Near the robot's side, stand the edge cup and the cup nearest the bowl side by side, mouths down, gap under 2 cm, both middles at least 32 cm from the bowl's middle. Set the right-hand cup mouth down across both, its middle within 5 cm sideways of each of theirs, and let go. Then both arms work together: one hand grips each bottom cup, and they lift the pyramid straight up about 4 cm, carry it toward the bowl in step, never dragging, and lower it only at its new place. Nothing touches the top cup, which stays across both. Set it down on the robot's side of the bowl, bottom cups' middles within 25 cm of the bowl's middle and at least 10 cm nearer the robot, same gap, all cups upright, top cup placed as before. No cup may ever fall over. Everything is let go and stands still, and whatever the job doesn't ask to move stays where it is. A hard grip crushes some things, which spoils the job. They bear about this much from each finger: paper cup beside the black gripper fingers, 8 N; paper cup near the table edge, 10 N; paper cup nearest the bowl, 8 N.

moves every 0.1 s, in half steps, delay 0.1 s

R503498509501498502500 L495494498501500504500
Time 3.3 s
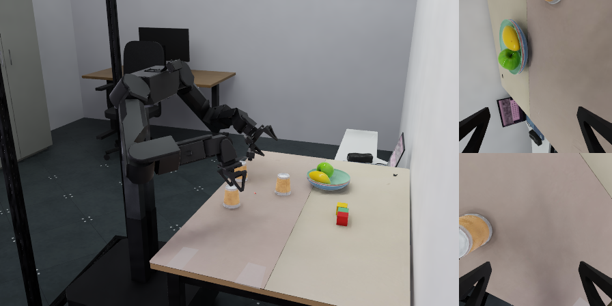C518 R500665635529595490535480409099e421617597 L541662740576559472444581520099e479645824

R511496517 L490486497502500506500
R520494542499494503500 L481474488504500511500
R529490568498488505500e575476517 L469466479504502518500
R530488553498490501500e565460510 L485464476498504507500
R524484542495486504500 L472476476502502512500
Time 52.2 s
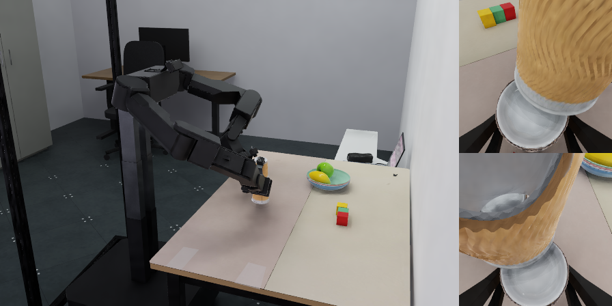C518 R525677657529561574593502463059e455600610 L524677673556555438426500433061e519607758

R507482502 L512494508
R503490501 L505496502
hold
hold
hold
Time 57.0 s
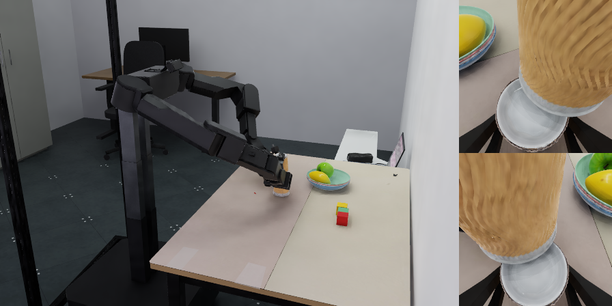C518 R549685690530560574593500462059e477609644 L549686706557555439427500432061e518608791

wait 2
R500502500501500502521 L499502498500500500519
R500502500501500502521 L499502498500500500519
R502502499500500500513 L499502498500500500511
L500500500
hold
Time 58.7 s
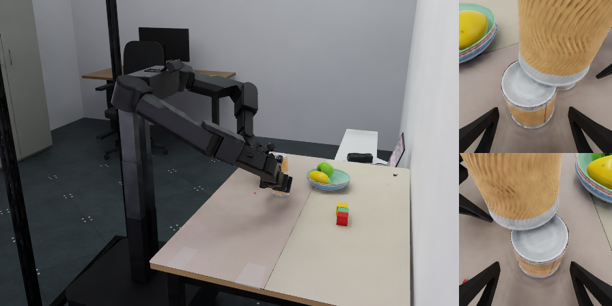C518 R545684682528562574593502463079e475608638 L544684711556556439427500432079e517606796

R490442455 L463456545
R491450463 L468464540e482484556
R496464482 L482476521e488492536
R503472497 L494486513
R506476504 L497498510
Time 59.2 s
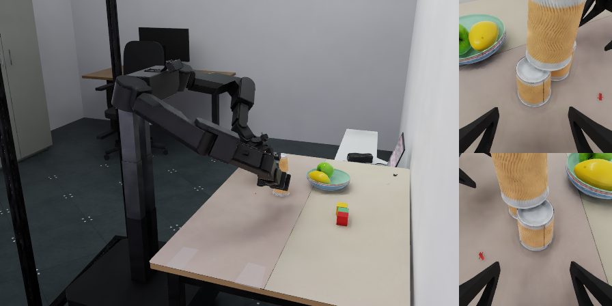C518 R542678673528562573593501463079e471603628 L538676718557554438426501433079e515602805

R507478502 L499498509
R507478502 L499498509
R509478501 L501498508
R506482500 L501498508
R503490497
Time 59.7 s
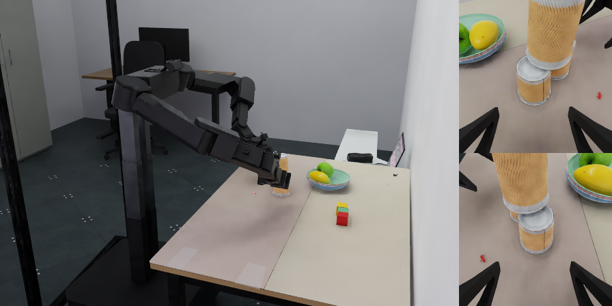C518 R542676674529561574593501463079e471603628 L538676719557555438426501432079e515602806

R499496498
hold
hold
hold
hold
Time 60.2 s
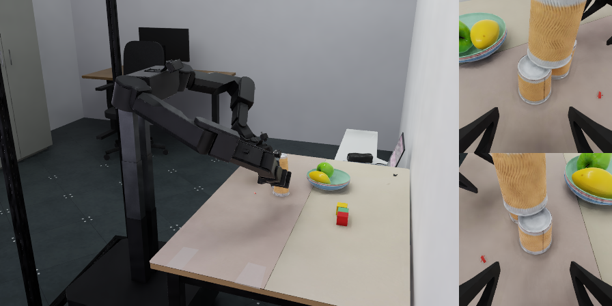C518 R542675673529560574593501463079e470602628 L538676719557555439426500432079e514602807

hold
hold
hold
hold
hold
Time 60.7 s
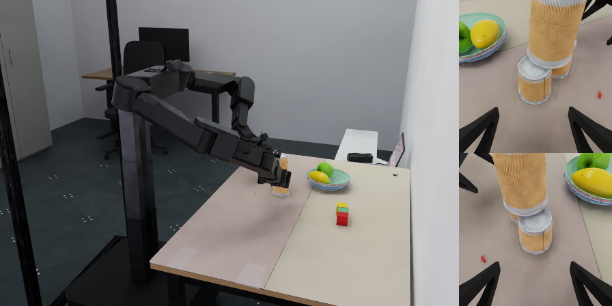C518 R542675673529560574593501463079e470602628 L538676719557555439426500432079e514602807

hold
hold
hold
hold
hold
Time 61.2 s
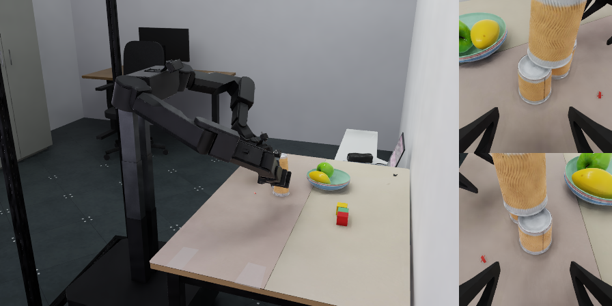C518 R542675673529560574593501463079e470602628 L538676719557555439426500432079e514602807

done
